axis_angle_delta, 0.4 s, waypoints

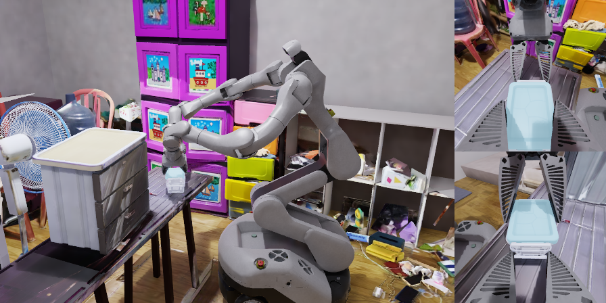R 551 -84 50, -6 67 -74, 100 8 -1, 65. L 550 -11 88, 5 -64 -77, -100 -7 0, 95. Base. Camera 329 1826 862, -2 -94 -34, -100 2 0

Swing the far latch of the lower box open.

right position: 0.4 -0.8 -0.4; rotation: -0.10 -0.07 -0.99 0.5; gripper: 6.1
left position: 0.0 0.0 0.0; gripper: 8.5
